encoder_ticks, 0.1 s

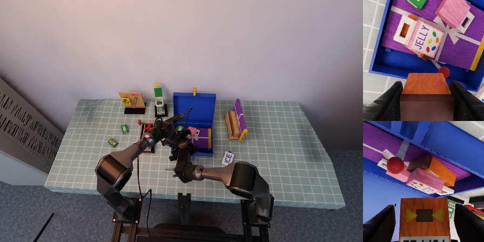R joints 71 113 -65 -72 51 -83, 283 38 103, 79 3 -61, -28 90 -32, 57. L joints -34 97 -68 -13 45 -47, 297 52 133, 18 -29 -94, 29 -90 33, 44. Camera -126 20 1053, 50 3 -86, 2 -100 -2
2851,3332,1310,1228,2630,1099,57,1662,3157,1279,1902,2565,1514,44

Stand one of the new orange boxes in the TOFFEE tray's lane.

2857,3327,1313,1234,2635,1098,58,1662,3157,1279,1902,2565,1514,39
